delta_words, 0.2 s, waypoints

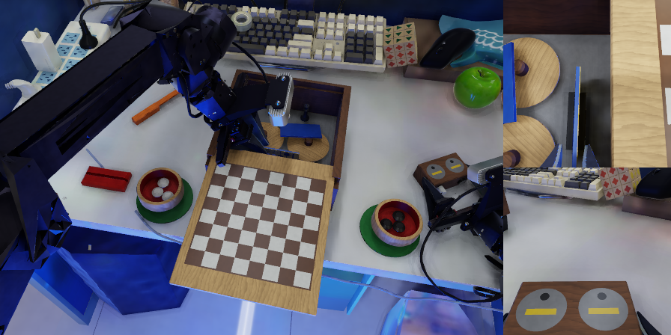R 326 583 393, -33 17 93, 94 -1 34, 76. L 16 517 409, 60 79 -9, -19 3 -98, 13. Camera 605, 0 82 58, 100 0 0

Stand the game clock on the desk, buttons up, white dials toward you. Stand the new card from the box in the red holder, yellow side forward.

R tipaway 0 close 41 L right 0 tipaway 0 close 13
